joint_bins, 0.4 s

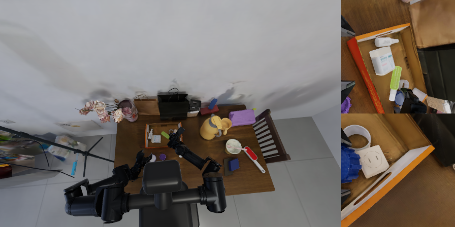R joints -14 -18 50 -87 -90 -6 -70, 428 -94 28, 42 -11 -90, -65 -73 -22, 66. L joints 2 67 -60 -132 51 9 41, 285 147 134, 72 -32 -62, -42 -91 -2, 68. Camera 79 -47 1308, 42 -2 -91, -9 -100 -2

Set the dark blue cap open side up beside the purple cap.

124 125 135 128 123 123 128 155 122 142 133 124 139 133 113 166
